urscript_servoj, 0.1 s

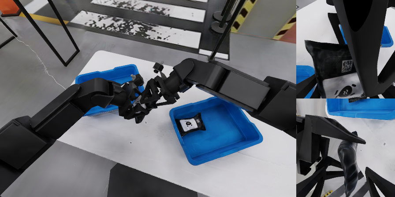R joints -42 28 64 -105 -106 -32 59, 434 21 194, -26 72 -64, 23 -60 -77, 67. L joints 21 -32 -42 101 54 -35 -54, 438 40 162, 4 -77 -64, -96 -21 18, 68. Torso joints 41. Base. Camera 217 24 600, 50 0 -87, 0 -100 0
servoj([-0.7347, 0.4937, 1.1248, -1.8250, -1.8472, -0.5641, 1.0245]) # right
rq_move(84) # right
servoj([0.3612, -0.5648, -0.7245, 1.7630, 0.9467, -0.6098, -0.9453]) # left
rq_move(82) # left
set_torso([0.041])
set_base([0.000, 0.000, 0.0000])

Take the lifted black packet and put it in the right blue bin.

servoj([-0.7242, 0.4852, 1.1278, -1.8215, -1.8248, -0.5632, 1.0253]) # right
rq_move(82) # right
servoj([0.3521, -0.5643, -0.7252, 1.7682, 0.9438, -0.6090, -0.9480]) # left
rq_move(177) # left
